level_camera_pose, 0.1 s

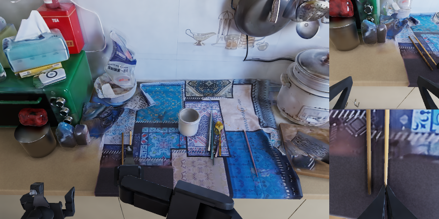R -130 856 486, -13 89 44, 99 10 8, 2. L -338 747 375, 2 35 93, 100 -2 -1, 100. Camera 872, 0 71 70, 100 -1 0
R467714371487589544599510508002 L415687344502535593600498499100

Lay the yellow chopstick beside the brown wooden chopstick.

R467713372486588545599511509017 L415687344502536593600498499099
